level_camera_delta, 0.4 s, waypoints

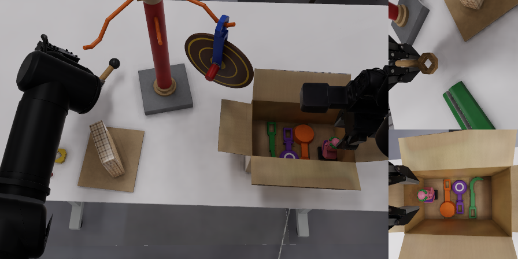R 315 731 312, 0 100 1, 8 -1 100, 41. L -242 802 481, 26 88 40, -83 -1 56, 14. Camera 861, 0 91 40, 100 0 0

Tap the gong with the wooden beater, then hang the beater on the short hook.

R500500500500500500501 L509428448515536530486
